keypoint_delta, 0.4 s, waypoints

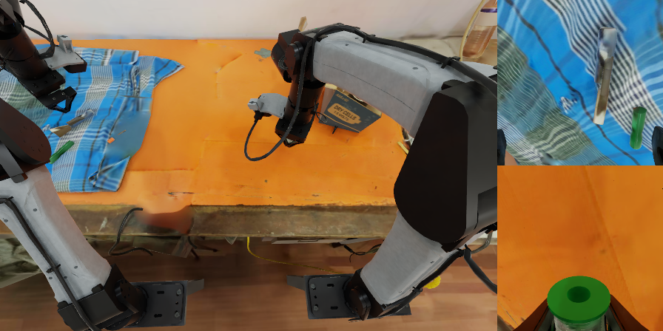R 109 479 293, 1 100 -2, 40 1 92, 33. L -475 443 388, -32 95 8, 74 30 -60, 98. Camera 567, 1 91 41, 100 -2 0

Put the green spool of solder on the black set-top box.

R606481450501497595488490525 L500500500503501497497499502
